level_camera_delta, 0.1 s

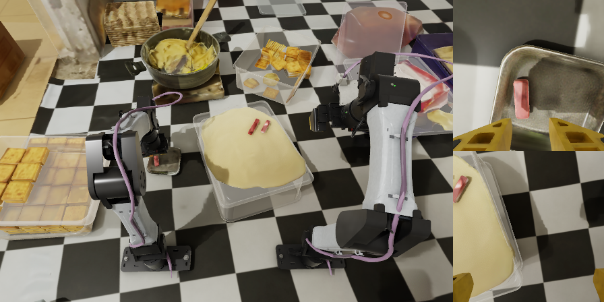R 302 535 452, -1 89 46, 100 -1 3, 94. L -237 778 514, -5 98 19, 97 0 24, 28. Camera 842, 1 83 56, 100 -2 0

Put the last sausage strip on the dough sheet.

R500500500500500500501 L495508498499497499501
